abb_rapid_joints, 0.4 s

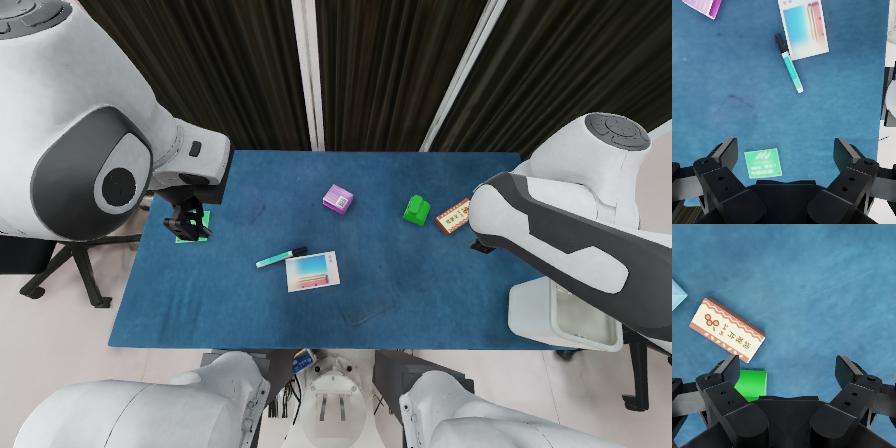R joints -1 -16 -6 -155 -3 139 57, 390 -298 174, 0 0 -100, -96 29 0, 85. L joints 0 -41 -1 -154 1 113 44, 329 255 304, 0 2 -100, -100 -2 0, 85. Camera 149 10 750, 36 3 -93, 9 -100 0
T_ROB_R: MoveAbsJ [-1.2,-15.9,-6.0,-154.9,-2.8,138.6,57.3], vmax, fine, tool0;
T_ROB_R: g_MoveTo 84.5;
T_ROB_L: MoveAbsJ [0.5,-41.4,-0.5,-153.7,0.9,112.6,43.9], vmax, fine, tool0;
T_ROB_L: g_MoveTo 85.0;

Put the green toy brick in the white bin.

T_ROB_R: MoveAbsJ [0.7,-8.3,-4.0,-151.4,-1.0,143.0,60.8], vmax, fine, tool0;
T_ROB_R: g_MoveTo 84.6;
